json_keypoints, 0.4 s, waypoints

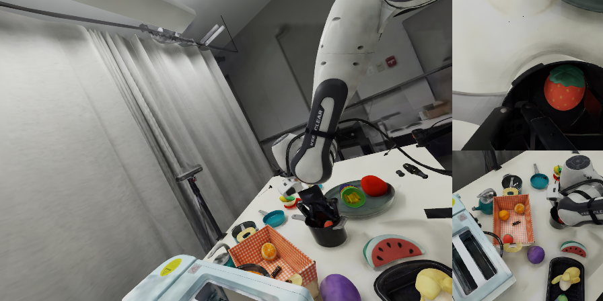R 590 -143 50, -2 -12 -99, -99 11 1, 54. Camera 343 449 469, 66 -75 -6, -69 -58 -44
{"arm": {"points": [592.5, -129.5, 169.5, 626.9, -147.5, 50.1, 553.2, -139.4, 50.6]}}

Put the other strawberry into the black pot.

{"arm": {"points": [586.2, -115.0, 241.4, 622.1, -126.7, 121.6, 548.2, -122.1, 121.9]}}
